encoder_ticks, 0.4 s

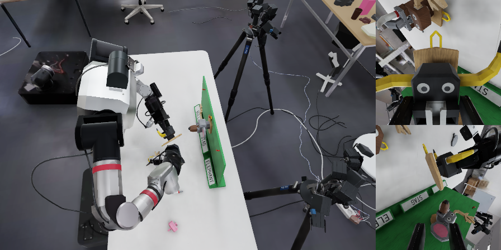R joints -12 -77 34 -126 70 -25 -89, 242 -125 249, 19 81 -56, -16 59 79, 28. L joints 5 43 -30 -116 85 22 -69, 207 71 165, 39 -79 -47, 34 60 -72, 56. Camera 231 -695 1285, 7 57 -82, 99 -13 0
1912,1170,2430,619,2848,1763,1035,28,2109,2538,1704,730,3016,2300,1267,56

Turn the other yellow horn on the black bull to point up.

1845,1201,2549,613,2741,1853,1095,29,2110,2538,1704,730,3016,2300,1266,15
